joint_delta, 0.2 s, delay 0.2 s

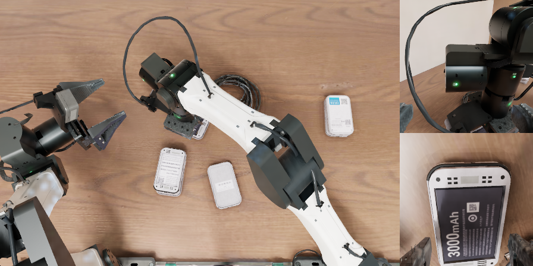R joints 46 140 119 -67 5 -21, 353 80 34, 9 -4 -100, 91 -41 10, 62. L joints 27 86 28 61 82 -4, 322 227 228, 57 -82 0, -82 -57 2, 75. Camera 26 38 890, 33 2 -95, 0 -100 -2

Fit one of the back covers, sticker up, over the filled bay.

R499496510491499500501 L500500500500500500501
